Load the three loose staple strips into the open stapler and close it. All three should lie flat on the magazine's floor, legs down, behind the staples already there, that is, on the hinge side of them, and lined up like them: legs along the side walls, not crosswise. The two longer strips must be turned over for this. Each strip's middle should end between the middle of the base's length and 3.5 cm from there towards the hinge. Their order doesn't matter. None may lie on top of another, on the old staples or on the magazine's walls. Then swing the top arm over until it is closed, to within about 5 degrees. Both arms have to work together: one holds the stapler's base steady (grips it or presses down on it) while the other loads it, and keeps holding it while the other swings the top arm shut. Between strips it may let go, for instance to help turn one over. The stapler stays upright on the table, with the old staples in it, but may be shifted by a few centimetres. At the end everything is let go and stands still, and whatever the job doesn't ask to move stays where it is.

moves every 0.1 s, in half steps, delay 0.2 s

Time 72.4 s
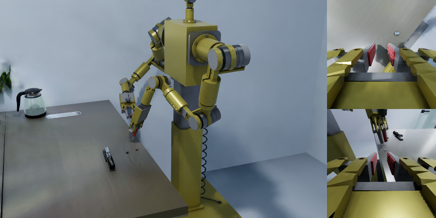C520 R451700776518534408402500481024e490638901 L457709725466592521553500585028e539662665 E500539

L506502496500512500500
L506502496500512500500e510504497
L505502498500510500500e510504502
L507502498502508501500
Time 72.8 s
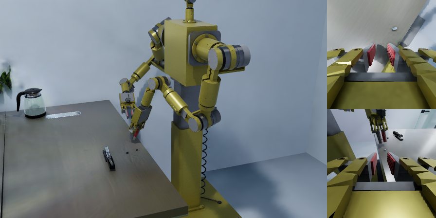C520 R451700776518534408402500481024e490638901 L458709724468592524561500579028e539663662 E500539

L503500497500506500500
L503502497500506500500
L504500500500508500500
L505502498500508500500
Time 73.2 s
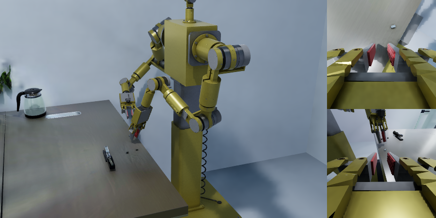C520 R451700776518534408402500481024e490638901 L459709724470591527566500575028e540663661 E500539

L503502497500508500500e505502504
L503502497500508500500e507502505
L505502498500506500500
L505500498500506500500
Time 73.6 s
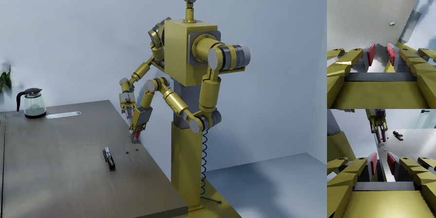C520 R451700776518534408402500481024e490638901 L460710723471592528570500571028e540664659 E500539

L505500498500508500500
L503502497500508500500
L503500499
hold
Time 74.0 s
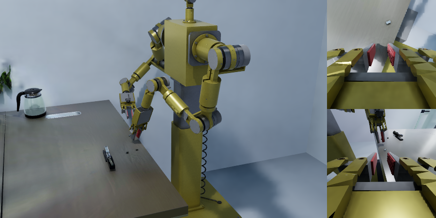C520 R451700776518534408402500481024e490638901 L461710724473591530574499567028e541664659 E500539

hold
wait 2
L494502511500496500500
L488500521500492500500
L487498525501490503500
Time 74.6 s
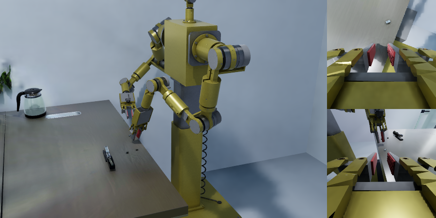C520 R451700776518534408402500481024e490638901 L461710723473591530574500567028e540664659 E500539

L487500525501488503500
L489502524500488500500
L489498524500490500500
L489498524502490501500
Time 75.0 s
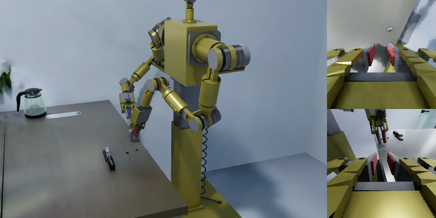C520 R451700776518534408402500481024e490638901 L458710728470591528569501572028e540663663 E500539

L490500522502490501500
L490500520502492501500
L491498518500492500500
L492500516500492500500
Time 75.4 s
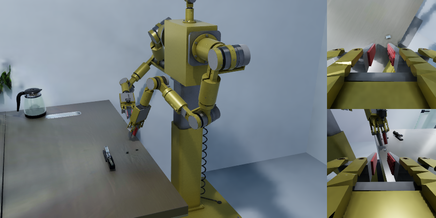C520 R451700776518534408402500481024e490638901 L456710732467591526563500577028e539662668 E500539

L495500513
L496500511500496500500
L494500511500494500500
L494500511502494501500
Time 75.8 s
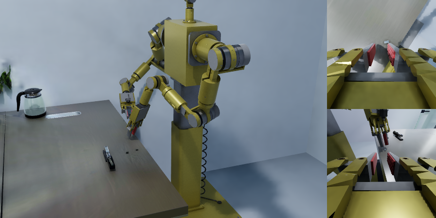C520 R451700776518534408402500481024e490638901 L454710735466591525560500580028e539661671 E500539

L494500511
L497500509499496502500
L497498508
L497500508500496500500
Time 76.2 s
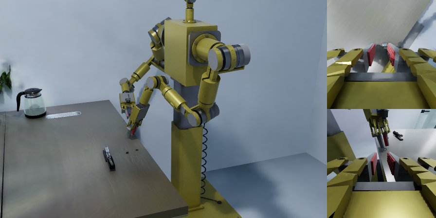C520 R451700776518534408402500481024e490638901 L454710737465590524556500583028e539660672 E500539

L495500507
R501496498 L498496506
L498498506500498500500
R500506500 L499500504
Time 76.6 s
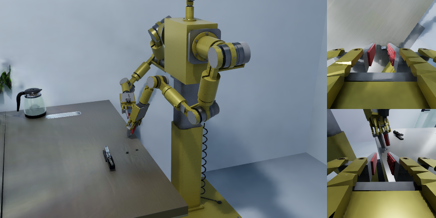C520 R452700777518534408402501481024e490637900 L453710739464590523555500584028e538658672 E500539

L499496504500496500500
R500506500 L499500504
R500506500 L499500504
R500506500e497492490 L498498506e500482500
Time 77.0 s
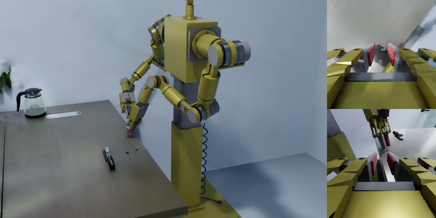C520 R451700777518534408402501481024e490635899 L452710739463590523553500585028e538656672 E500539

L499496504500498500500
R500504500 L498500506
R500506500e500492489 L496498505498496499500e500480500
L497494503
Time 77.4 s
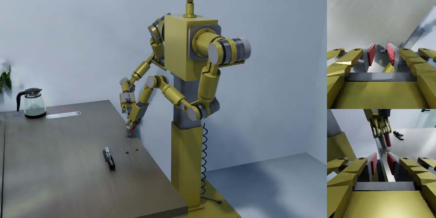C520 R452700777518534408402501481024e490634898 L451710740463590523552500585028e539653672 E500539

Re498494493 L499496504e502488501
R502510501
R502512501
R500508500
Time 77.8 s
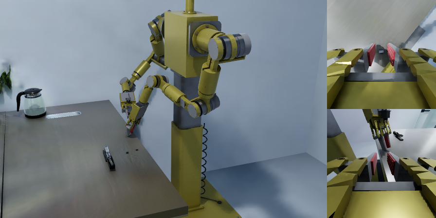C520 R452699776518534408402501481024e490632896 L451710741463590522551500586028e539649672 E500539

R500504500
hold
hold
hold
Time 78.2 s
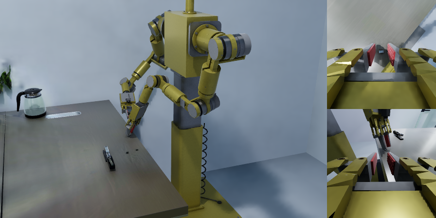C520 R451700777518534408402501481024e489632896 L451710741463590522551500586028e539649672 E500539

hold
L500502500
L500504500
L499504502
L499504502
L500504500
L500504500
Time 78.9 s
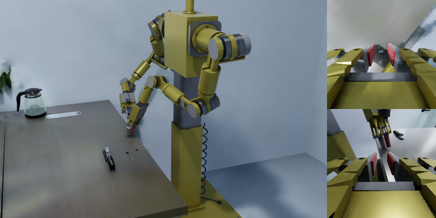C520 R451700777518534408402500481024e489632896 L451711742463590522551500586028e539649672 E500539

L500504500
L500504500
L500504500
L500504500
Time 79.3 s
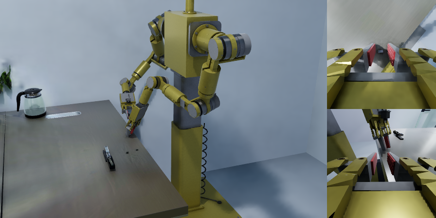C520 R451700777518534408402500481024e489632896 L452712742463590522551500586028e539649672 E500539

L500504500
L500504500
L500504500
L500500500
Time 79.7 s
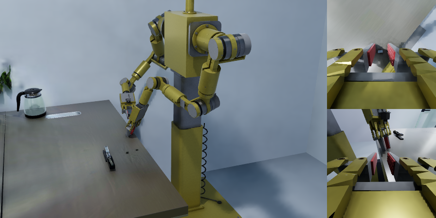C520 R451700777518534408402500481024e489632896 L452712742463590522551500586028e539649672 E500539

hold
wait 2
L500500500500500500488
L500500500500500500488
L500500500500500500491
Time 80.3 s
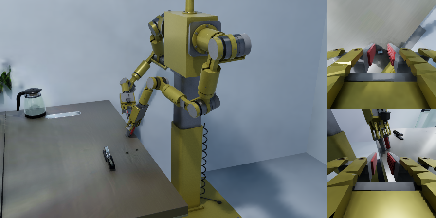C520 R451700777518534408402500481024e489632896 L451713742463590522551500586027e539649672 E500539

hold
hold
hold
hold
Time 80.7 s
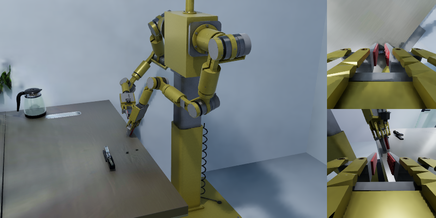C520 R451700777518534408402500481024e489632896 L451712742463590522551500586014e539649672 E500539

hold
L500500500500500500494
L500500500500500500494
L500500500500500500495
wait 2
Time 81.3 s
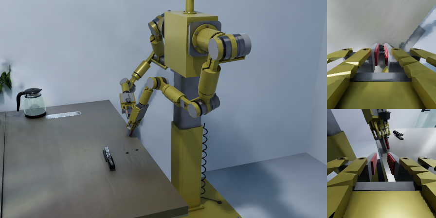C520 R451700777518534408402500481024e489632896 L451712742463590522551500586011e539649672 E500539

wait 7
R498500489 L499494497
R492498476502498501500 L500488494
R489498472 L500486494
R490498475 L498486493
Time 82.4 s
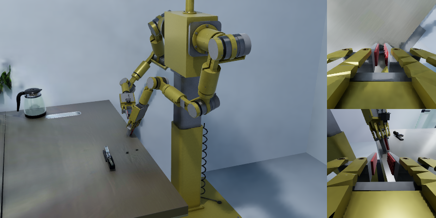C520 R451700775518534408402500481024e489633895 L451712742463590522551500586011e538649672 E500539

R492496476 L498486493
R491496473 L498484493
R489498472500498500500 L498486493
R493498485 L499492497
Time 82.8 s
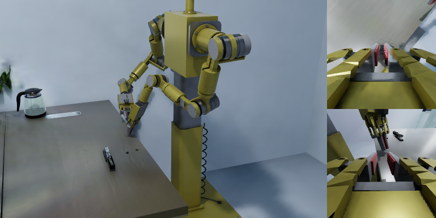C520 R449700770519535408402500480024e485634893 L451709741463590522550500586011e538649672 E500539

R493498485500498500507 L497494490500504500500e506502502
R493498478502500501507 L498494482500506500500e506502496
R491496473502500501506 L497492480500504500500
R493498474 L498494478498506499500
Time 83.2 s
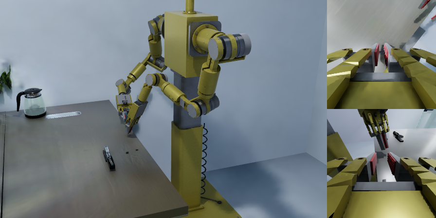C520 R447700765520535409402500479027e482636891 L450707739463590523552500585011e538649671 E500539

R489498472 L497494480498508499500
R489498472 L497492480500506500500
R491496473500498500500 L498492478500506500500
R495498483 L499496487
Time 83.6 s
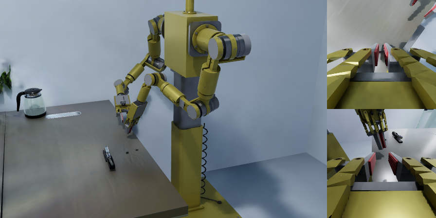C520 R445699760520536409402500479030e479637888 L450706735465590524556500583011e538650669 E500539

R494498483500498500505 L497496486500504500500
R491498478500498500505 L497496480501506498500
R489496472 L497496473499508497500
R491498473 L494496475498508499500
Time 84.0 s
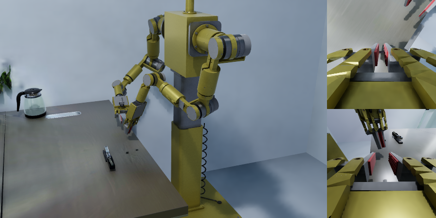C520 R444699755521536409403500477032e475638885 L450705731466591525560500580011e537650666 E500539

R491498473502500501500 L494496475500508500500
R491498473 L496496475500508500500
R491496473 L496496475498506499500
R495498485 L499496487
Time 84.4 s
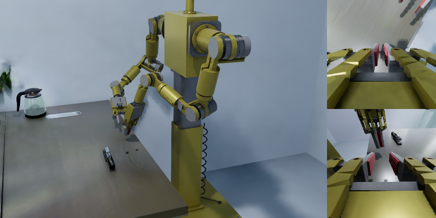C520 R442699750521537409403500477033e472640881 L449704726468591527565500576011e535650661 E500539

R495498485500498500500 L497496486500504500500
R491498478 L497496480500508500500
R489496472 L497496473498508499500
R491496473502498501500 L496496475498508499500
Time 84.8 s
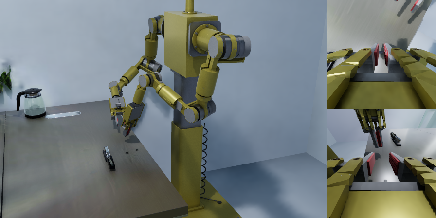C520 R441699746522537410403500477033e470640879 L449704723470591527567500574011e534650659 E500539

R491496473 L494496475500508500500
R488496474e491508473 L496496475500506500500
R491498473e491510471 L496496475498506499500
R494498483 L497496486
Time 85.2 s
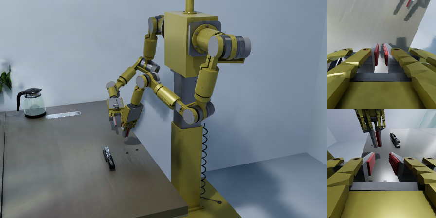C520 R439698740523538410403500475033e466641874 L448703717472592529572500569011e532650654 E500539

R494498483500498500507 L497496486500506500500
R491498478500498500507 L499496480500508500500
R491496473500500500506 L496496475500506500500
R491498473 L496496475498508499500
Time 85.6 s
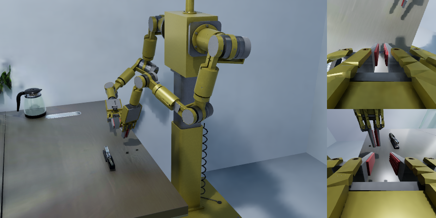C520 R437698736523538410403500475036e464642870 L448703713474592529575500566011e531649650 E500539

R491498473500498500500 L495496473498508499500
R491498473 L494494475500508500500
R489496472 L496496475500508500500
R495496485 L497498486
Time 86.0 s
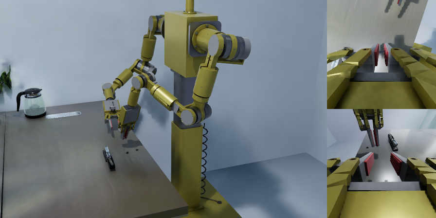C520 R435698731524538410403500474039e461643866 L447702709476592530579501562011e530648647 E500539

R495498483502498501505 L497496484498504499500
R491500478502498501505 L499496480498506499500
R489496472 L496496475500508500500
R491496473 L496496475500508500500e488490470
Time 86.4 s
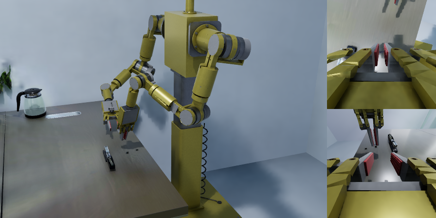C520 R433698726525538411404500473041e458643861 L447701704478593531582501557011e528647643 E500539

R491496473 L494494475498506499500
R491498473502498501500 L495494473498508499500
R491498473 L496496475498508499500
R494496483 L497498484
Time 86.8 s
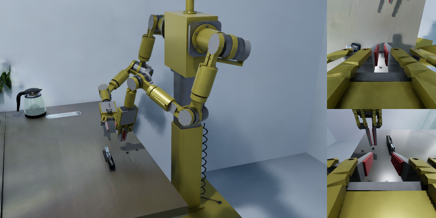C520 R431697720525539411404499473042e455643856 L446700699480593532585501552011e526646638 E500539

R494498483 L497496484500504500500
R491498478 L497496480501508498500
R491496473501498498500 L496496475498508499500
R491498473 L496496475498508499500
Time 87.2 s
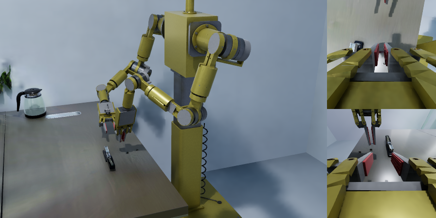C520 R430697716526539412404500472042e452642852 L446700695482593532588500548011e525644635 E500539

R490496471 L496496475500508500500
R491496473 L496496475500506500500
R491496478502498501500 L498496478498506499500
R495498483 L497496484
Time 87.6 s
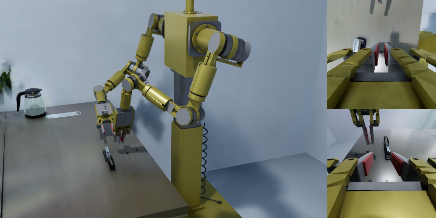C520 R427697710526539412404500472042e450641846 L445699690484593533590500543011e523642631 E500539

R493498485499500502507 L497496486500504500500
R494498483500500500507 L497498484500506500500
R495498483500500500506 L497496484
R495498485 L499496487500504500500
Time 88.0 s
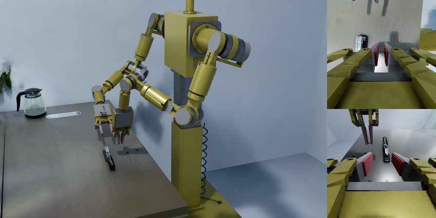C520 R426696707527540412404500471045e448640841 L445699687486593533592500539011e522641628 E500539

R497498486 L499498487500506500500
R496498488 L498498489
R495498490 L497498490498502499500
R495498490500498500500 L499498491
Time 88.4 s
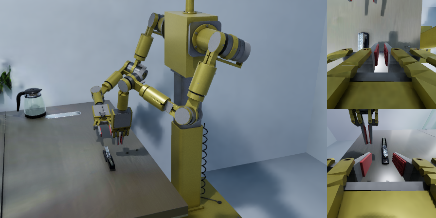C520 R425696704527540412404500471048e447640838 L444698684487593533593500536011e522640626 E500539

R497498490 L499498491500502500500
R496498492 L499498491500504500500
R496500492 L498498493
R498500493 L498498495
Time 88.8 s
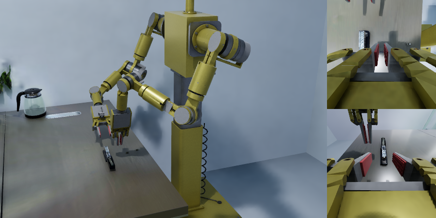C520 R425696702528540413405500470048e446639835 L444698682488594533594500535011e521639625 E500539

R498498493 L500498496500502500500
R498498495 L500498496
R498498495 L500498496
R498498495 L500498496500502500500
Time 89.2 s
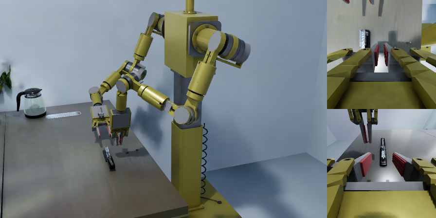C520 R424697700528540413405500470048e445638834 L444698681488594533594500533011e521639624 E500539

R500500496 L500500496
R500500496 L500500496
R498498495 L500498496
R497498497 L500498496500502500500
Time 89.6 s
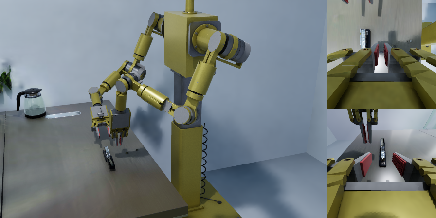C520 R424696699528540413405500470048e445638833 L444698680489594533595500532011e520638624 E500539

R498500495 L500498496
R500500496 L500498496
R500498496502498501500 L500500496501502498500
R499500497
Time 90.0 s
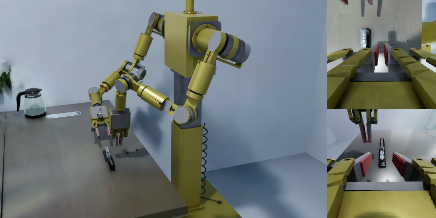C520 R424697698528541413405500470048e445638832 L444698679489594533595500532011e520638623 E500539

R499498497
hold
hold
hold
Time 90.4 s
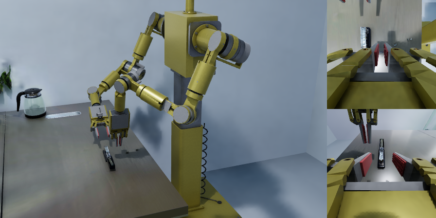C520 R423696698528541413405500469048e444637831 L444698678490594533595499531011e520638623 E500539

R500514500e502514501 L500512500e498512499
R498528499e500528500 L498526499e498526499
R500536500e500536500 L500536500e499536502
R500536500e502536501 L500536500e499536502
R500534500e502536501 L500534500e500534500
R500522500e500522500 L500522500e500522500
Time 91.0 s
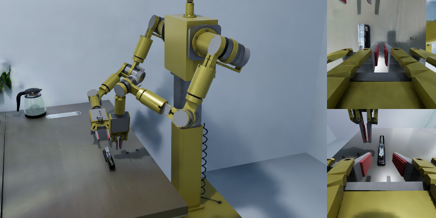C520 R423701698528541413405499469048e444642831 L443703678490594533595499531011e520642623 E500539

R500512500e499510502 L500512500e500510500
R500506500e499506502 L500506500e500506500
R500506500e501508503 L500506500e498506499
R500504500e499510504 L500504500e498508499
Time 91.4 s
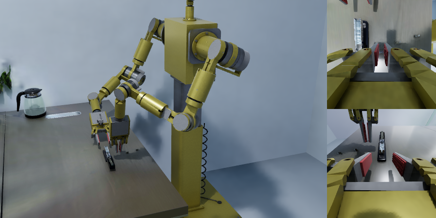C520 R423705698528541413405500469048e444646830 L443706678490594533595499531011e520646623 E500539

R500504500e498512506 L500504500e498510499
R497506501e501510503 L500506500e498508499
R500506500e499508502 L500506500e498506499
R500506500e499508504 L500506500e498508499
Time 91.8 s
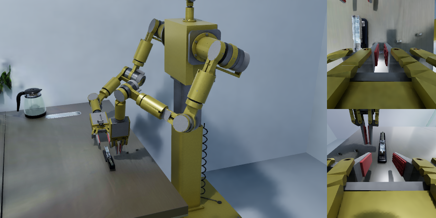C520 R424706697529541413405500468048e444647830 L444708678490594533595499531011e520647623 E500539

R500506500e499510504 L499506502e498508499
R500506500e498512506 L500506500e496510499
R499508502e501510503 L500506500e498508499
R500504500e501508503 L500504500e500506500
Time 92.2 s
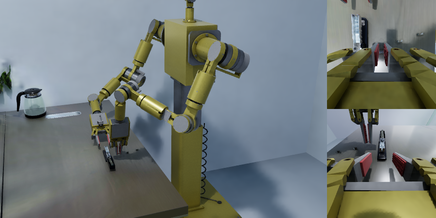C520 R424707697529541413405500468048e444648830 L443709678490594533595499531011e520648623 E500539

R500506500e499508502 L500506500e498506499
R500506500e499510504 L500506500e498508499
Re498510506 Le496508499
Re499506504 Le498504499
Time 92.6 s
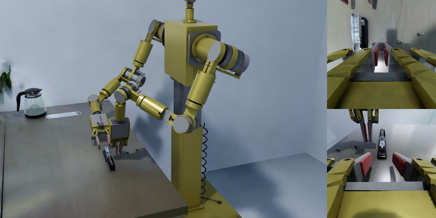C520 R424708697529541413405500469048e444648830 L443709678490594533595499531011e520649623 E500539

Re499502502 Le500500500
Re499502502 Le500500500
Re502502501 Le500500500
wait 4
R501500498
R501502496
R501502496
R501502496500502500500
R502502494
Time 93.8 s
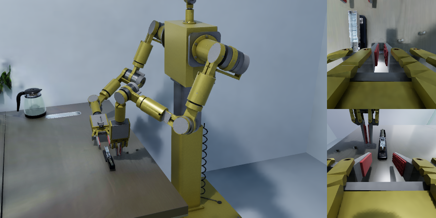C520 R424708697529541413405500468048e444649830 L444710678490594533595499531011e520650623 E500539

R502502494
R500502496
hold
R501502496
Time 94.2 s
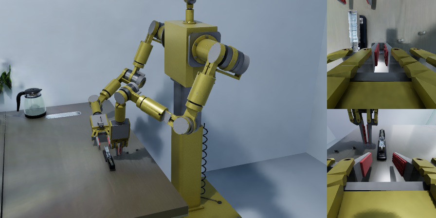C520 R424709696528541413405500469048e444650830 L444710678490594533595499531011e520650623 E500539

R502502494
R502502494498502499500
R502500494
R501502496
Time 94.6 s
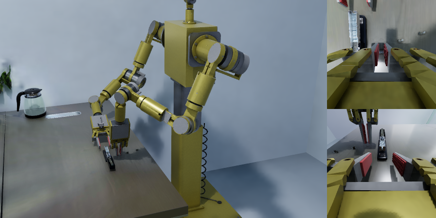C520 R424709695528541413405500470048e445650829 L444710678490594533595499531011e520650623 E500539

R501502496
R502502494
R501500496
R501500496
